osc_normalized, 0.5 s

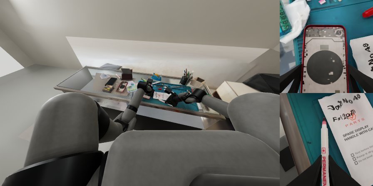R 469 -165 20, 34 48 -81, 82 -57 1, 11. L 580 -19 18, 54 -25 -80, -41 -91 0, 70. Base. Camera 63 59 544, 70 0 -71, 0 -100 0

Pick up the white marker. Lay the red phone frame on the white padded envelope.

[0.149, 0.010, 0.316, -0.004, 0.031, 0.151, 1.00, -0.121, 0.000, 0.371, 0.010, -0.007, -0.206, -0.24, 0.000, 0.000, 0.000]
